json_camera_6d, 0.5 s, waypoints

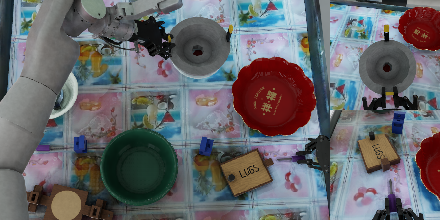R 334 115 1083, -79 21 57, -5 -96 29, 13. L 8 -160 1042, 66 9 74, 21 93 -29, 14. Camera 1089, 0 -30 -95
{"right": {"position": [0.334, 0.115, 1.083], "rotation": [-0.611, -0.204, -0.765, -0.047, -0.955, 0.293], "gripper": 0.013}, "left": {"position": [0.008, -0.160, 1.042], "rotation": [0.720, -0.346, -0.602, 0.206, 0.934, -0.291], "gripper": 0.014}}

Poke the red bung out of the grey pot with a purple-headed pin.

{"right": {"position": [0.336, 0.116, 1.085], "rotation": [-0.615, -0.214, -0.759, -0.038, -0.953, 0.300], "gripper": 0.028}, "left": {"position": [0.008, -0.160, 1.042], "rotation": [0.719, -0.346, -0.602, 0.206, 0.934, -0.291], "gripper": 0.000}}
